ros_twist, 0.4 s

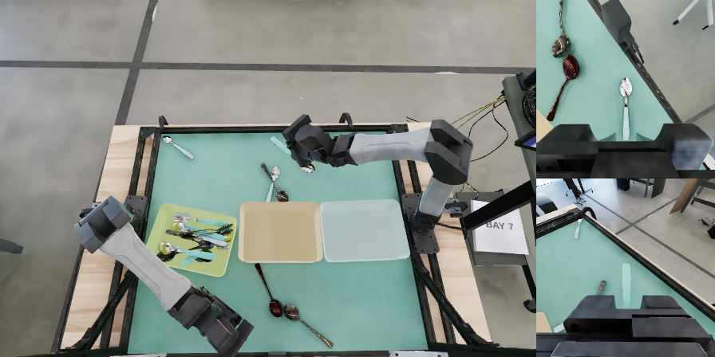R 214 -69 86, 53 51 -68, 70 -71 1, 9. L -268 178 61, -14 -18 -97, -81 59 1, 36. Camera -297 19 1019, 42 0 -91, -1 -100 -1

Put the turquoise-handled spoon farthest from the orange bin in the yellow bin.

right_twist: {linear: {x: -0.038, y: 0.038, z: 0.021}, angular: {x: 0.00, y: 0.01, z: 0.01}}
right_gripper: {position: 0.000}
left_twist: {linear: {x: -0.010, y: -0.006, z: -0.039}, angular: {x: 0.02, y: -0.02, z: -0.01}}
left_gripper: {position: 0.037}
